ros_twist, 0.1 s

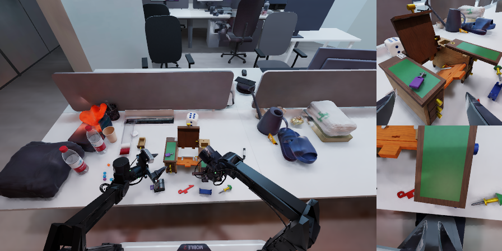R 286 -73 161, 27 14 -95, 6 -99 -13, 13. L 360 150 184, 59 -78 -21, -80 -60 -2, 83. Camera -57 29 865, 69 -2 -72, -2 -100 1

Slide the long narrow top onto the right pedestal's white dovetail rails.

right_twist: {linear: {x: -0.001, y: -0.009, z: -0.047}, angular: {x: 0.15, y: 0.40, z: -0.04}}
right_gripper: {position: 0.000}
left_twist: {linear: {x: 0.000, y: 0.000, z: 0.000}, angular: {x: 0.00, y: 0.00, z: 0.00}}
left_gripper: {position: 0.083}
